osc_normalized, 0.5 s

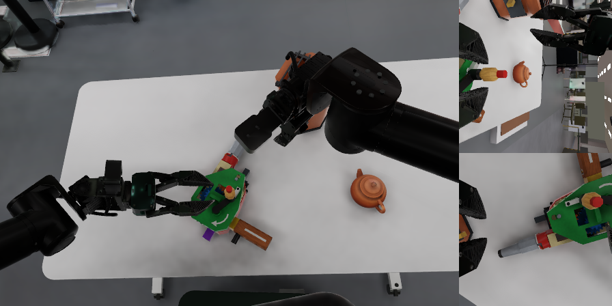R 522 -28 169, 17 20 -96, 71 65 26, 27. L 387 109 147, 10 -96 -25, -99 -10 0, 34. Camera 155 -3 854, 42 9 -90, 3 -100 -9

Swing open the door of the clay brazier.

[0.204, -0.083, -0.081, -0.447, -0.228, 0.208, 0.42, 0.000, 0.000, 0.000, 0.000, 0.000, 0.000, 0.27]
